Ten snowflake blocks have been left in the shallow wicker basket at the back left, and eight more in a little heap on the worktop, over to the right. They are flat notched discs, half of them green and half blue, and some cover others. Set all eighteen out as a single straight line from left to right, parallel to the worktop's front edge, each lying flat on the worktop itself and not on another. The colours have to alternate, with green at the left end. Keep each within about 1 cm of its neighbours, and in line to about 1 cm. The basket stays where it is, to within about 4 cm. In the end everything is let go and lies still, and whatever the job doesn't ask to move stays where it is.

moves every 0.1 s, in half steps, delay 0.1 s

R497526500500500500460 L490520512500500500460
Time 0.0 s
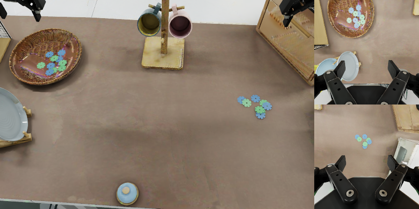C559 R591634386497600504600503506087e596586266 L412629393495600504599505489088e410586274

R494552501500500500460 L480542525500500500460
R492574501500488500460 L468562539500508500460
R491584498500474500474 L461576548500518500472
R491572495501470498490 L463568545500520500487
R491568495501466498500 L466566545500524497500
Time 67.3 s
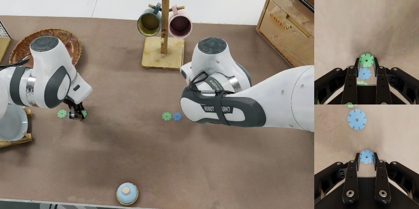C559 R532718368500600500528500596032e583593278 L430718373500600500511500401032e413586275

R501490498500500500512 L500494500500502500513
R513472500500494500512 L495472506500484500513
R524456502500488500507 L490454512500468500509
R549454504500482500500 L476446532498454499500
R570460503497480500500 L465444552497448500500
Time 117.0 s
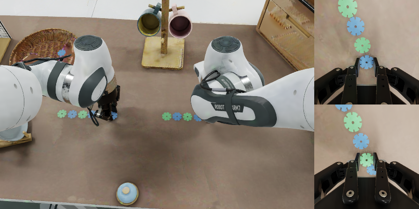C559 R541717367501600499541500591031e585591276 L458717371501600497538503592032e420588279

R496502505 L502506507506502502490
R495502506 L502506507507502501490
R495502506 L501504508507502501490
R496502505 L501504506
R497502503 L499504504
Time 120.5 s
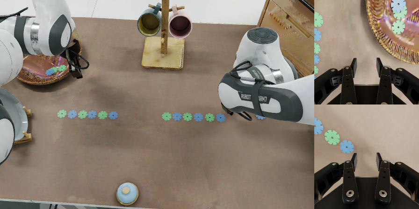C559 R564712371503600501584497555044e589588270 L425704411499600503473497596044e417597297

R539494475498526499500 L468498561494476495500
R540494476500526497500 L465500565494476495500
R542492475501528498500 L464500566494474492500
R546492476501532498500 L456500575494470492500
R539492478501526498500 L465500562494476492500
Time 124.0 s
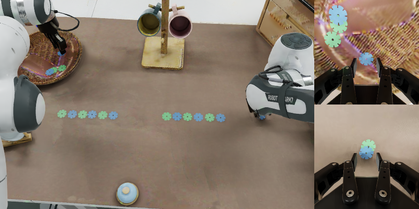C559 R586714368506600500599494511044e594587267 L401712445501600501430500572044e411627326

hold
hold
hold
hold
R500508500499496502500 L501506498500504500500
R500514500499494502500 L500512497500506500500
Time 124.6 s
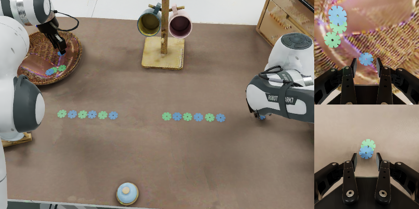C559 R586714368506600500599494511044e594587267 L401713445502600501431500573044e411627326

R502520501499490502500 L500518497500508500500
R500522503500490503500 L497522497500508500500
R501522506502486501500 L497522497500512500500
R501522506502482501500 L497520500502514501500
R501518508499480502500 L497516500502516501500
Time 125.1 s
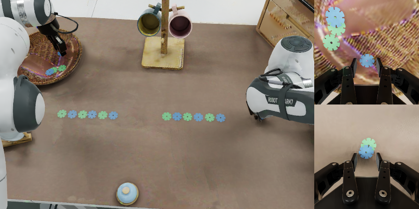C559 R587717367506600500598494517044e594587268 L401715444502600500437502577044e411627326

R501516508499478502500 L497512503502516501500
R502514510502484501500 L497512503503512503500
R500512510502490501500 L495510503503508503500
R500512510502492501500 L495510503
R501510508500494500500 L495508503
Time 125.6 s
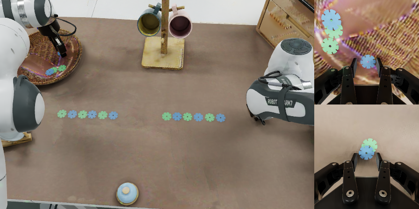C559 R587717367506600501597494523044e594587268 L401716444503600499441502581044e411628326

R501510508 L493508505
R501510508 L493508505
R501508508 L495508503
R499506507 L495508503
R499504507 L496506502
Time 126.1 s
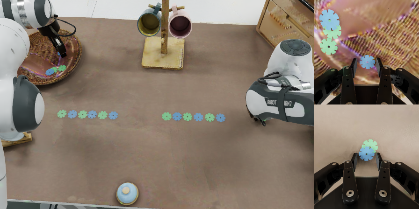C559 R587718367506600501597494525044e594587269 L401716445503600500442501581044e411628326

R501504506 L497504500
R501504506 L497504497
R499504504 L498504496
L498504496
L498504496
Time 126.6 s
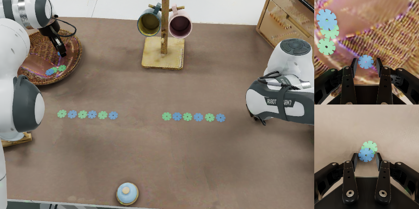C559 R587718368506600501597494525044e594587269 L401716445502600501442500582044e411628326

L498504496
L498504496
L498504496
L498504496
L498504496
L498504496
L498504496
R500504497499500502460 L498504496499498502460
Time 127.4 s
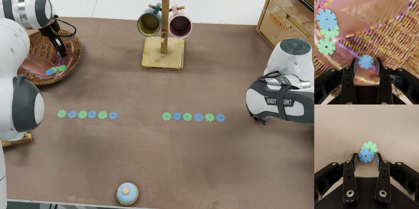C559 R587718368506600501597494525044e594587269 L401716445502600501442500582044e411627326

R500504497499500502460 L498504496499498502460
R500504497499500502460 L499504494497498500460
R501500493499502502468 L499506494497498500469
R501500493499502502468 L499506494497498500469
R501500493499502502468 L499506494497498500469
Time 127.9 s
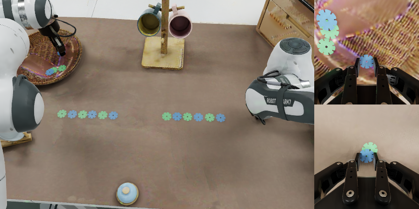C559 R586718369506600501597494525032e594587269 L401716445502600502442500582032e411627326

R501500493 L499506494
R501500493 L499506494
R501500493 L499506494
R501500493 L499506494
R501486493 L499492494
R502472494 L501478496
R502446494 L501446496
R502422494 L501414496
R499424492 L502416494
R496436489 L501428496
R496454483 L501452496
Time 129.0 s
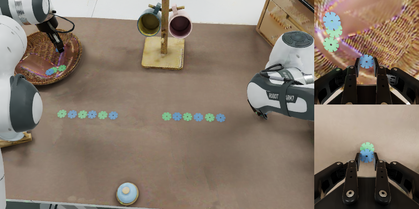C559 R587712370506600501597494524032e594587268 L401709445502600502443499582032e410626325

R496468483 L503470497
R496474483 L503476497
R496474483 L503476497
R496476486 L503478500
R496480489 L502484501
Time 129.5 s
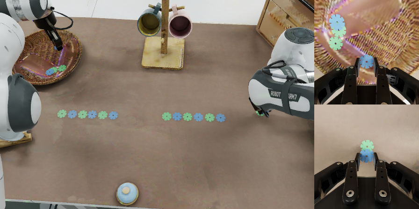C559 R587710369505600501597495524032e594586265 L401706444502600501442500582032e410625325

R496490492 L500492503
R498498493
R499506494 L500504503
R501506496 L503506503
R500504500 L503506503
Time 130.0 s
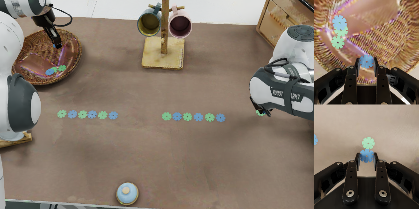C559 R587708367505600500597495524032e594585263 L401704444502600500441501581032e410625325

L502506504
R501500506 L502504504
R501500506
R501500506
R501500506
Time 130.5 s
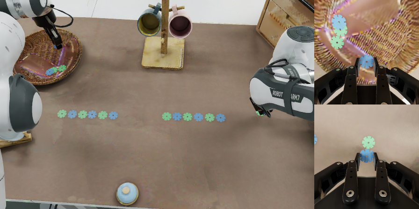C559 R587708367505600500597495524032e594585263 L401705445501600500442501581032e410625325

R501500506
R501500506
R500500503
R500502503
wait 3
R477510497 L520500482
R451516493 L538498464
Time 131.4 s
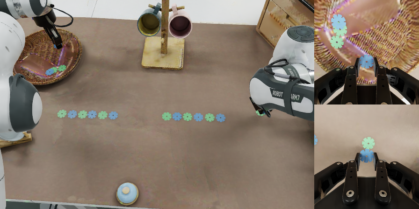C559 R586708368505600501597495525032e594585263 L401705445501600500442501581032e411624324

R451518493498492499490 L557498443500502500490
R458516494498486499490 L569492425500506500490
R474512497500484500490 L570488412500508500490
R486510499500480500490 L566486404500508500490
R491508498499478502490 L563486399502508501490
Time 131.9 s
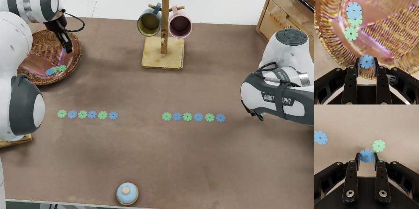C559 R580709367505600501594495532032e593586264 L414706438502600500444501583032e416617319

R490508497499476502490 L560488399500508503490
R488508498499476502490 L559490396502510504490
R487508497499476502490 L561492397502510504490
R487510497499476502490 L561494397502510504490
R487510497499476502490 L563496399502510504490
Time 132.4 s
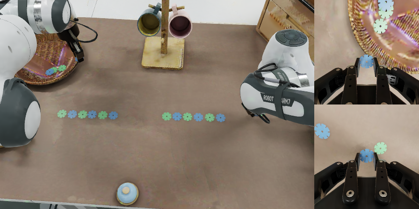C559 R579710367504600501588496548032e593586264 L428705423502600499448502585032e421606308

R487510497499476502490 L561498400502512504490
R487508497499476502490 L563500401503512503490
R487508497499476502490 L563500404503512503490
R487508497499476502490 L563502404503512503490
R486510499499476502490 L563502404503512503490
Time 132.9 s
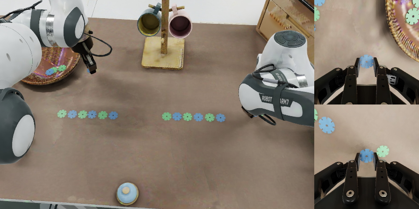C559 R578710367503600501581497559032e592586264 L440706411502600499452502588032e423599300

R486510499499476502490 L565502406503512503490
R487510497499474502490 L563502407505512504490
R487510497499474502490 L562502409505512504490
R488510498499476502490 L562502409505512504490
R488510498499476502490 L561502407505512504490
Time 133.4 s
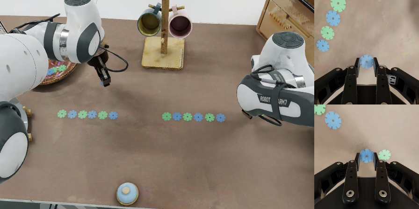C559 R576711366502600501570498571032e592586264 L454708398502600498456503590032e424595292

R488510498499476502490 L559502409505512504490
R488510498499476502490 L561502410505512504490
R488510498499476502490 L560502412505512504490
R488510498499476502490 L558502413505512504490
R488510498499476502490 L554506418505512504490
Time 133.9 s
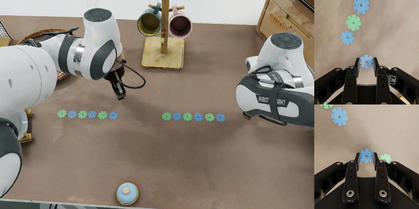C559 R575712366502600501557498582032e592586265 L469710383502600497461503592032e426592286

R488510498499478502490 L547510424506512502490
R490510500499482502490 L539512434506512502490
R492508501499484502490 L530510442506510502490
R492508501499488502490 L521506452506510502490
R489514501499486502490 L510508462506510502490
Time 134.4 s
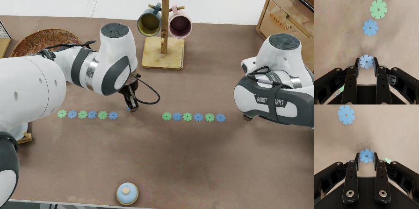C559 R574713366501600500548499588032e592586266 L477713375502600497465503594032e427591283

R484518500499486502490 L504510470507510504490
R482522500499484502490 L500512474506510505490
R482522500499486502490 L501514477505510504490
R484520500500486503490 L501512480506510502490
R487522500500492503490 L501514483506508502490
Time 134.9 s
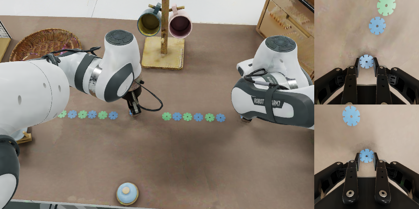C559 R572715366501600500541500591032e592587267 L478715373501600498467503594032e427591283

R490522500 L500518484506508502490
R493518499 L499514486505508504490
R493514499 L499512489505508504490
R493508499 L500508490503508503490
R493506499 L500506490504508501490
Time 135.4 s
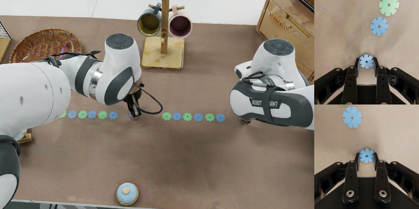C559 R571717366500600500539500592032e591587268 L478717372501600498467502594032e427591283

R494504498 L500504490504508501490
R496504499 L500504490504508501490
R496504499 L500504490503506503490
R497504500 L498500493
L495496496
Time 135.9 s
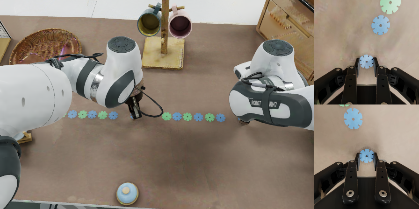C559 R570718366500600500539500592032e591587269 L478718371500600499470501595032e427591283

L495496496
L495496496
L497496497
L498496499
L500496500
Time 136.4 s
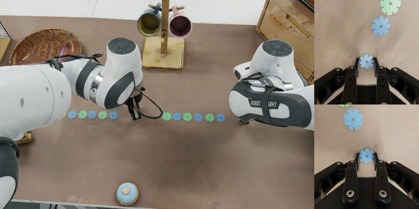C559 R571718366500600500539500592032e591587269 L478718371500600500470500596032e427591282

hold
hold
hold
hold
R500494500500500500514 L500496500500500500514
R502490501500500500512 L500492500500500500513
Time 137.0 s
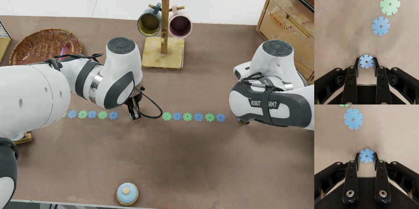C559 R571718366500600500539500592034e592587269 L478718371500600500470500595033e426591282

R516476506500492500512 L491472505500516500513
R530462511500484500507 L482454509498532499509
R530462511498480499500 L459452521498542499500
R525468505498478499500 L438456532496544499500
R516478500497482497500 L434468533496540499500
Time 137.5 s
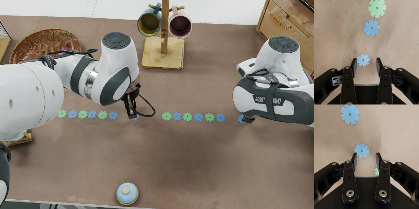C559 R574715368499600502531499595044e592587268 L474712374501600502485498599044e424590280

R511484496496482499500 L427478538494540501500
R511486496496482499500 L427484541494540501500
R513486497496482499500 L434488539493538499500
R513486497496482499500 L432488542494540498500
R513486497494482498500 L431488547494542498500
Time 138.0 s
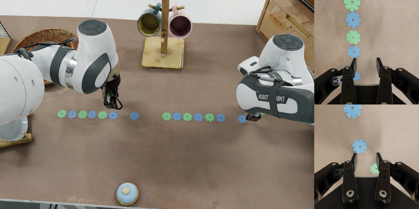C559 R576714369499600502519498598044e593587268 L459709381500600502508498600044e421589280

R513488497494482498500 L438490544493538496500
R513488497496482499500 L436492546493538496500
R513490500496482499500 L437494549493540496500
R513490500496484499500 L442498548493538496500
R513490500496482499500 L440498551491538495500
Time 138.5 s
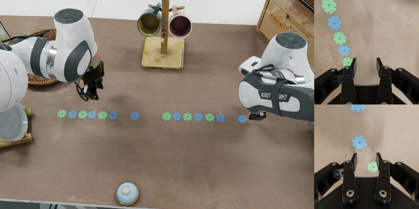C559 R578714369499600502506498600044e593587268 L442706389500600501532499595044e418589283

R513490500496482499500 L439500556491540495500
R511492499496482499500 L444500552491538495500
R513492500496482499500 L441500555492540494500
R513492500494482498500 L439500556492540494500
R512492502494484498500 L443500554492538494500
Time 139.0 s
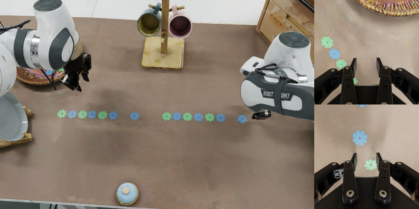C559 R580714370499600502495498600044e594587268 L428704397500600500553500585044e415591287

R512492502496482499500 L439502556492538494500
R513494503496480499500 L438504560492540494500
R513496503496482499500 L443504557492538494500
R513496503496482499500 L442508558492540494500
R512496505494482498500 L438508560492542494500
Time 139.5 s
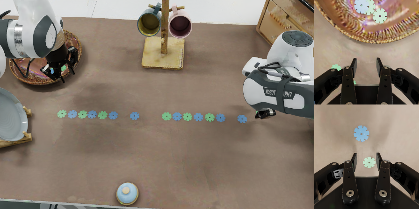C559 R581713370499600502484498599044e594587268 L415703404500600499569501573044e413594293

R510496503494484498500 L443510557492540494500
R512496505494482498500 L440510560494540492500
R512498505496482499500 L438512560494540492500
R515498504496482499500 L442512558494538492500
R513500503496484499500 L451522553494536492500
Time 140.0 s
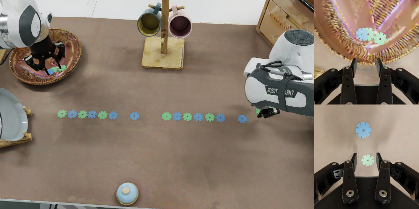C559 R583713371499600501473498596044e594587268 L401703412499600498583502555044e410598300

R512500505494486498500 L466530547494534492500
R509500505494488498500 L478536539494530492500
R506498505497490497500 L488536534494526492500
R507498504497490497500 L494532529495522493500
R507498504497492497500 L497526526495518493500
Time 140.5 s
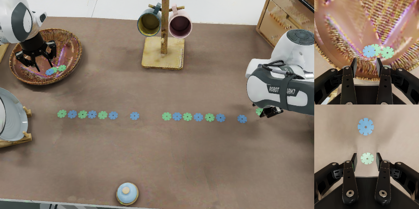C559 R584714371499600501465499594044e595587269 L393707418498600497591503541044e407602306

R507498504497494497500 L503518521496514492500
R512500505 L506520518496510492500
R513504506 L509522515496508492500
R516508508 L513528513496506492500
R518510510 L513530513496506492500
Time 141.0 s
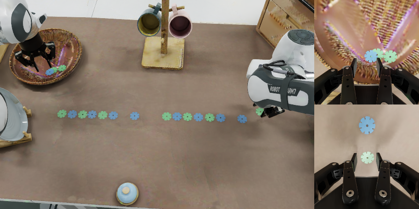C559 R585714371499600501464499593044e595587269 L392709418498600496592503539044e407604308

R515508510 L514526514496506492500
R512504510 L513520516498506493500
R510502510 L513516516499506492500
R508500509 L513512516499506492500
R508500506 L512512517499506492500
